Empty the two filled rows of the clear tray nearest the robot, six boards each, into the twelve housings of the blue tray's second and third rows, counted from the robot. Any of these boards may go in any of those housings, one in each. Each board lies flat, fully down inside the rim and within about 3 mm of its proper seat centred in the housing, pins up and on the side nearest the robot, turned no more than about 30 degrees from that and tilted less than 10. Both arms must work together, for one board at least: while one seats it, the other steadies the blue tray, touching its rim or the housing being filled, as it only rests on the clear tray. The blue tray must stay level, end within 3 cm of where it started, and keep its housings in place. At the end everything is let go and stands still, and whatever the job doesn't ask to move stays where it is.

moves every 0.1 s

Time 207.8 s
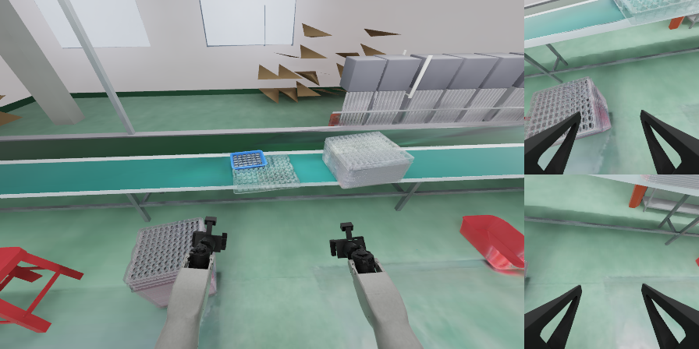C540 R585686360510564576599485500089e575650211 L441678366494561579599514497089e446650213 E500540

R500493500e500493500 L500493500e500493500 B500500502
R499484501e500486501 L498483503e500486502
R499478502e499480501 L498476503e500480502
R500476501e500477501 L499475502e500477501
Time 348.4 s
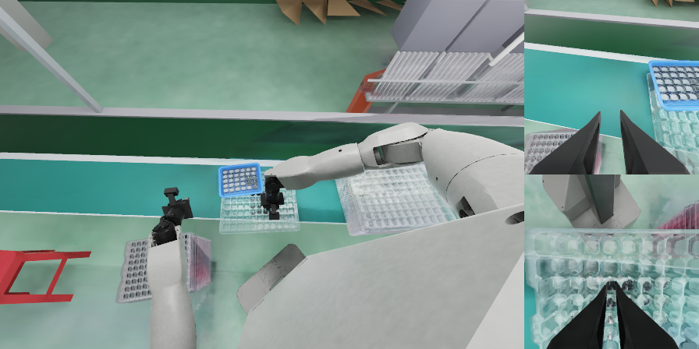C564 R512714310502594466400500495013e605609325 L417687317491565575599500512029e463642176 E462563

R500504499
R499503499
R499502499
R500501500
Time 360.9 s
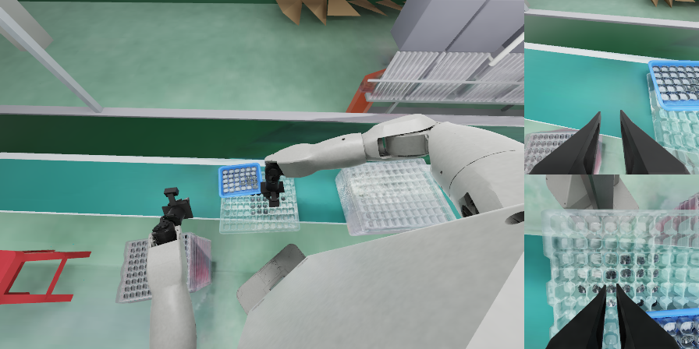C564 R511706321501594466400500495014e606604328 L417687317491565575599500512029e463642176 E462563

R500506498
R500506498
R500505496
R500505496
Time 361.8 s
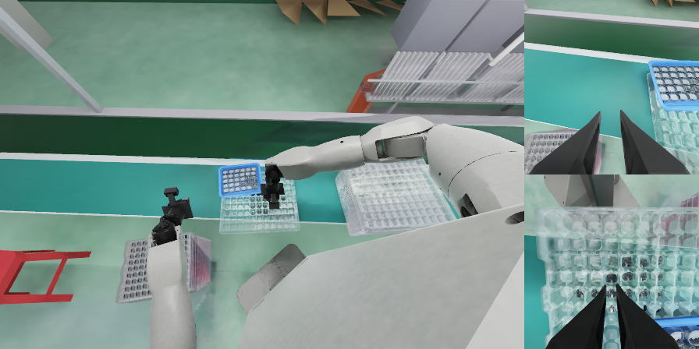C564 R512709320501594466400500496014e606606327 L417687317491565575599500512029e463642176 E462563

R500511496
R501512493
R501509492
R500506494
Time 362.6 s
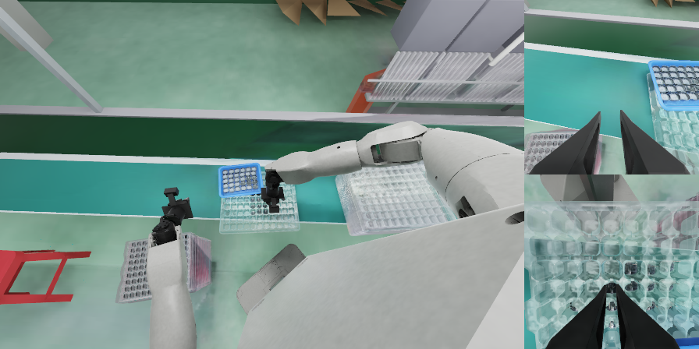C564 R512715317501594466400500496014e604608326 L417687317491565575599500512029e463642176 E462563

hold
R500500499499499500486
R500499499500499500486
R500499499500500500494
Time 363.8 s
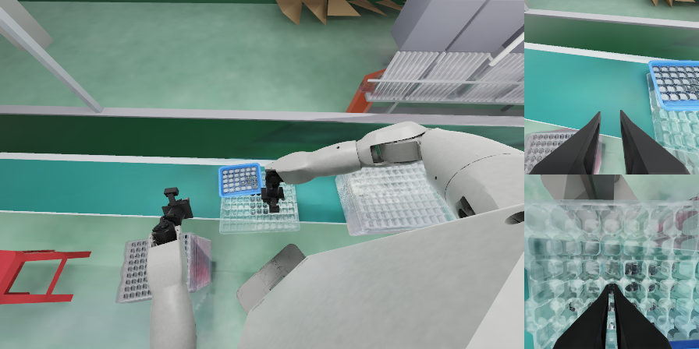C564 R512715318502594466400500495008e604608326 L417687317491565575599500512029e463642176 E462563

R499481504
R500476505
R500470506
R499466508501499500494
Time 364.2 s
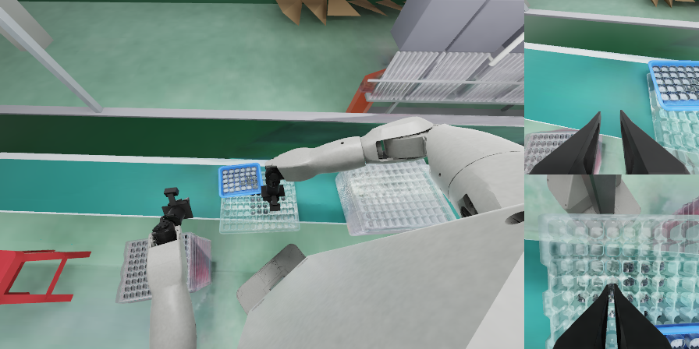C564 R512707317503594465400501494008e606605328 L417687317491565575599500512029e463642176 E462563

R489464513501497501494
R480464518500497501494
R473475525
R469486529500498501494
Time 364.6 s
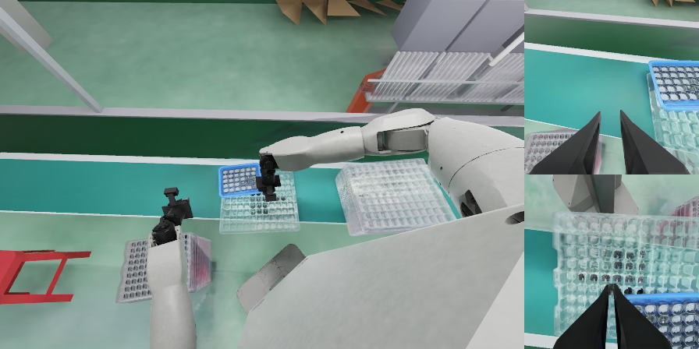C564 R506697325503594466400500491008e603602331 L417687317491565575599500512029e463642176 E462563

R473495524
R473496522500498500493
R472496524
R474496523500499501494
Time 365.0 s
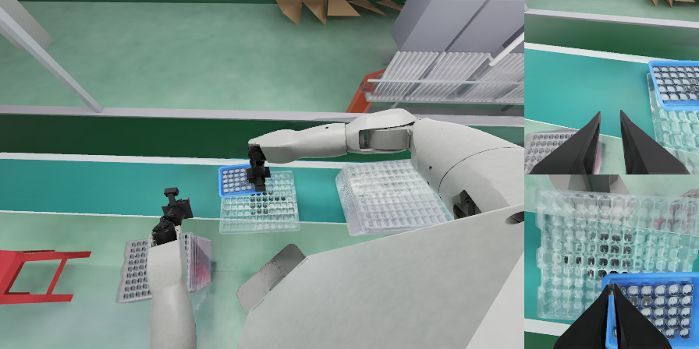C564 R496697335504594466401501489008e592604333 L417687317491565575599500512029e463642176 E462563

R472495523500498501493
R472495525
R473495523500499501494
R471495522500498501494
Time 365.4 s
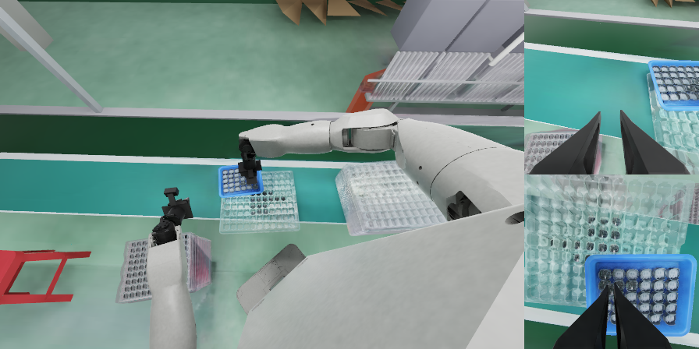C564 R487697343505594466401500486008e580605334 L417687317491565575599500512029e463642176 E462563

R473496522
R475496521500498500494
R478498515
R482500512
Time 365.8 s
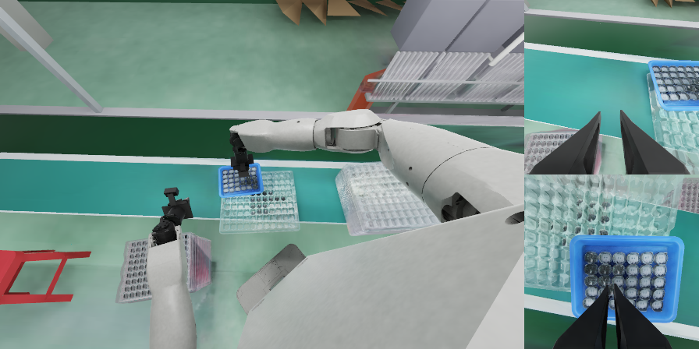C564 R478698351506594467401501483008e569605334 L417687317491565575599500512029e463642176 E462563

R486501509
R490500506
R495502501
R498503499
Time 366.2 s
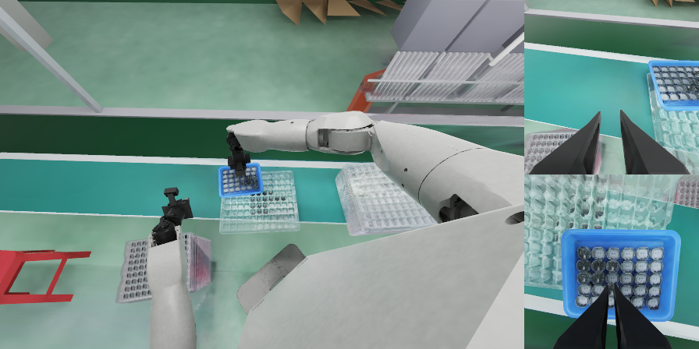C564 R475699352506594466401501484008e565606333 L417687317491565575599500512029e463642176 E462563

R501503498
R502504498
R501503498
R502504498
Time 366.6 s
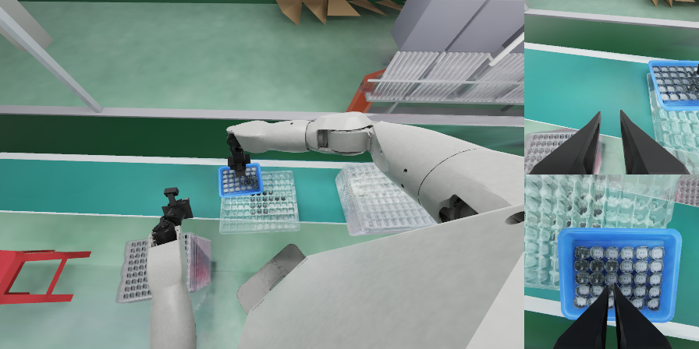C564 R475700352506594467401500484008e564606332 L417687317491565575599500512029e463642176 E462563

R501504498
hold
hold
R499498500
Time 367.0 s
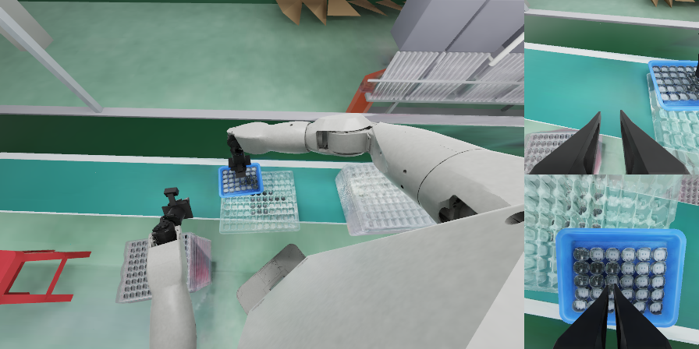C564 R476702351506594466401500484008e564607332 L417687317491565575599500512029e463642176 E462563

R500498500
R500498500
R500498500
R500498500
R500498500
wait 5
R500501499
R501503497
R501505496
R501505496
R500505496
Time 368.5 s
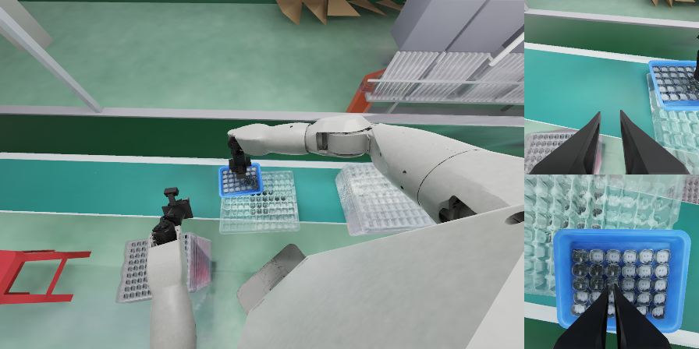C564 R476704350506594466401500484008e564607331 L417687317491565575599500512029e463642176 E462563

R500504497
R499502498
hold
hold
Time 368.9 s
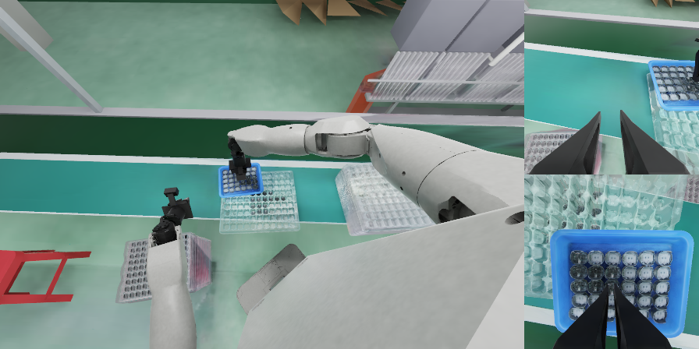C564 R476705350506594466401500484008e564608331 L417687317491565575599500512029e463642176 E462563

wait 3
R500500500
R500502500
R501503500
R500502499
R500502499
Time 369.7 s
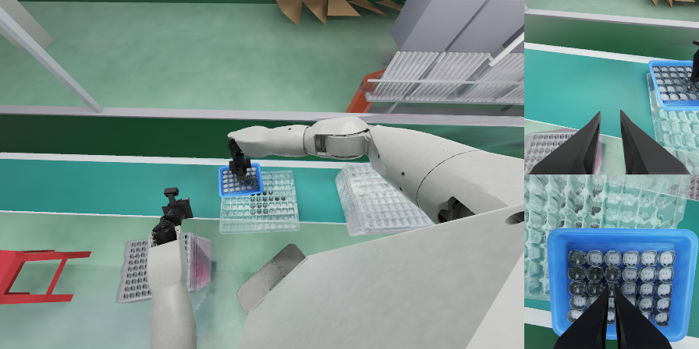C564 R476706350506594466401500484008e563608330 L417687317491565575599500512029e463642176 E462563

R500502500
hold
hold
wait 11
R500499500500500500514
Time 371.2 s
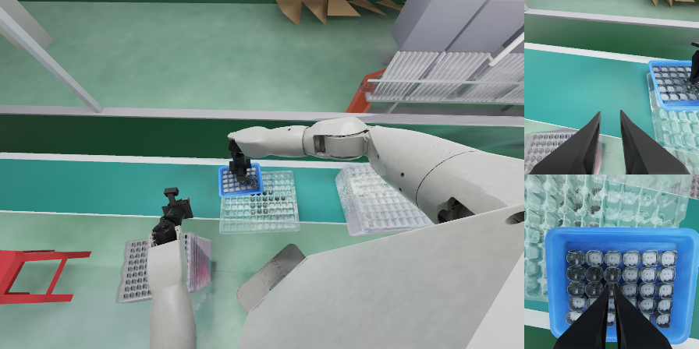C564 R476707350506594466401500484008e563608330 L417687317491565575599500512029e463642176 E462563

R499499500500500500507
hold
R500498500
R500498500
R500498500
R500496502
R500494504
R500488505
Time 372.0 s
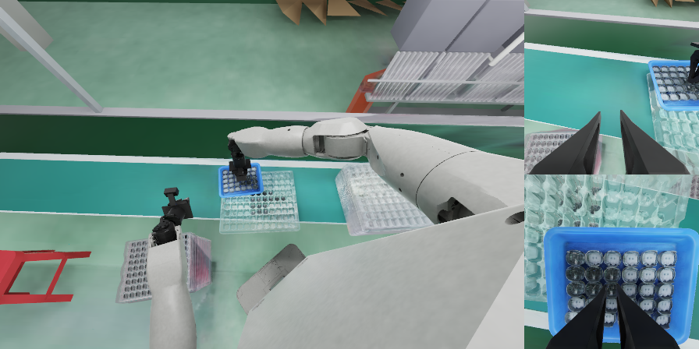C564 R476707350506594466401500484014e563608330 L417687317491565575599500512029e463642176 E462563

R500482504
R509484491500502500500
R518488481500504500500
R524492477500503500500
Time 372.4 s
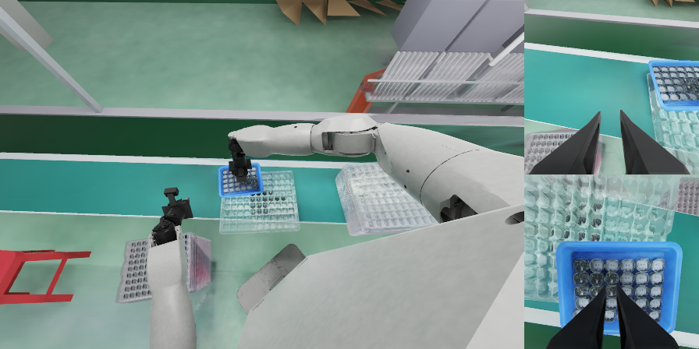C564 R477701345504594467401499485014e570607332 L417687317491565575599500512029e463642176 E462563

R529499475500502499500
R530502472500502499500
R528501470500502499500
R527500471500503500500
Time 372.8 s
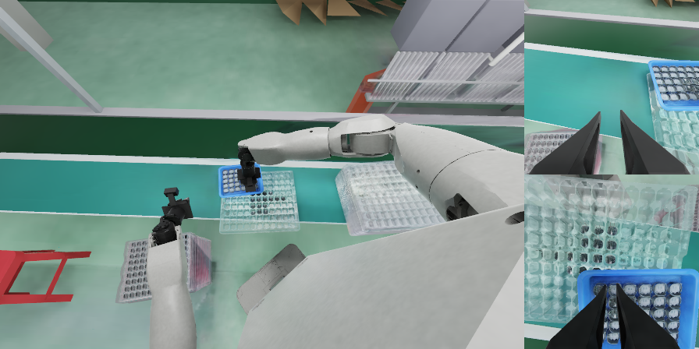C564 R488701334504594466401500488014e583607332 L417687317491565575599500512029e463642176 E462563

R527499473
R527499474500503499500
R527500473500503499500
R524501472
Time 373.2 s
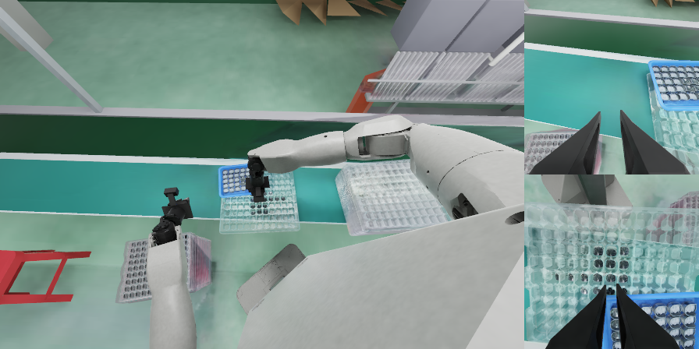C564 R497702323503594466400500491014e594607330 L417687317491565575599500512029e463642176 E462563

R523502475500502500500
R516501485
R512504489500502499500
R508506490
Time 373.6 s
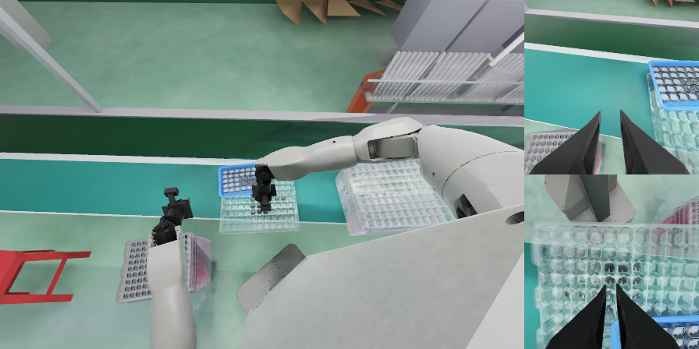C564 R503704316503594466400500493014e600607328 L417687317491565575599500512029e463642176 E462563

R507506490500502500500
R506505491
R506504494
R503503497
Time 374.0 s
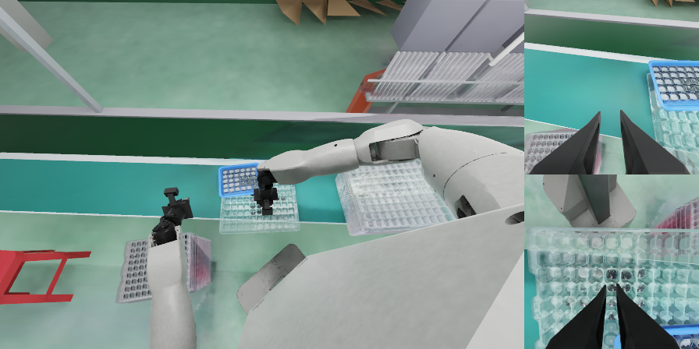C564 R505706312502594465400500494014e601608327 L417687317491565575599500512029e463642176 E462563

R500503498
R499505498
R499505498
R499505498
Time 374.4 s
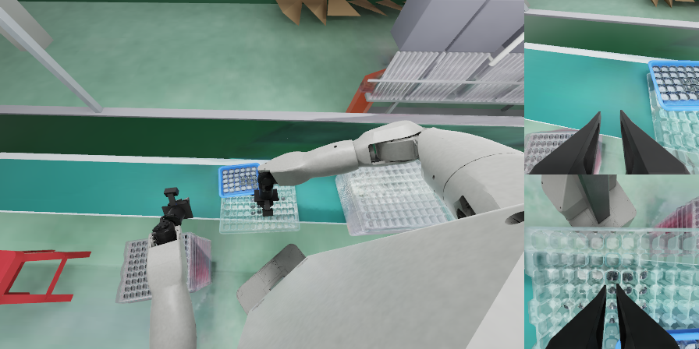C564 R505708312502594466400500495014e601608327 L417687317491565575599500512029e463642176 E462563

R499504497
R500502498
R500500500
hold
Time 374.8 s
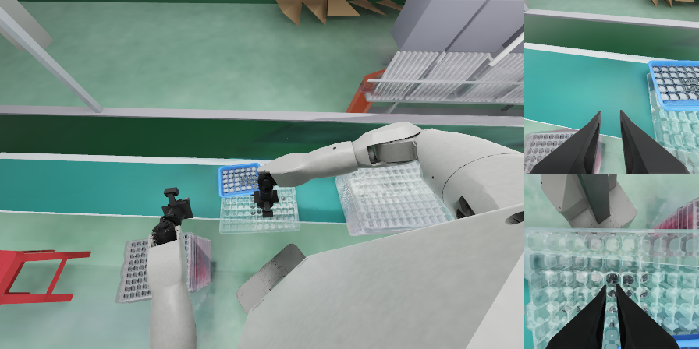C564 R505709311502594466400500495014e601609326 L417687317491565575599500512029e463642176 E462563

hold
hold
hold
R499498500
R499498500
R499498500
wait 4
R500504498
R499509496
R500510494
R501509492
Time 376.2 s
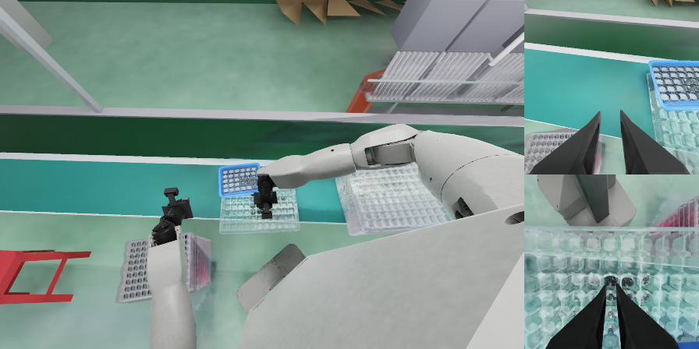C564 R504712310501594466400500495014e599610325 L417687317491565575599500512029e463642176 E462563

R501507494
R501505496
R501504497
R502504498
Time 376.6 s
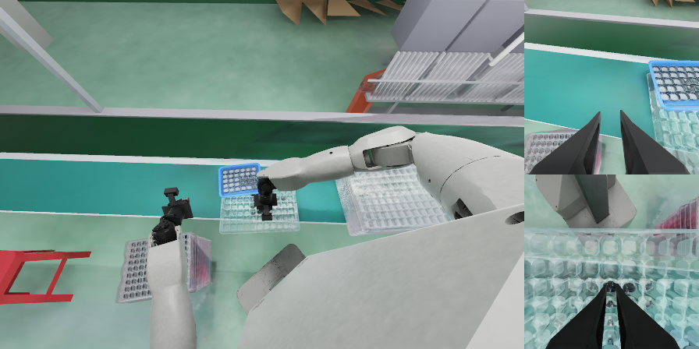C564 R504715309501594466400500495014e599612324 L417687317491565575599500512029e463642176 E462563

R502503498
R501501498
R501500499500500500486
R501499499500500500486
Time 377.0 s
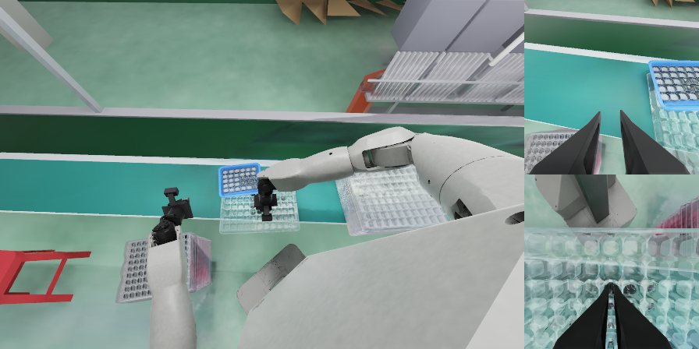C564 R504716309502594466400500495008e599612324 L417687317491565575599500512029e463642176 E462563

R501499499499500500494
R501499499499500500494
R501499500500500500494
R501498503
R501496505500501500494
R500496506
R499496507
R499491506
R499488505
R500482504
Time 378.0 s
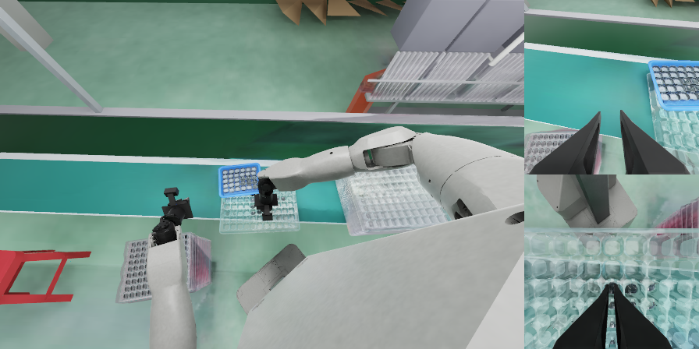C564 R505715309502594466400500495008e599611325 L417687317491565575599500512029e463642176 E462563

R499476504
R498469505500499501494
R497465507500497501494
R489463513501496500493
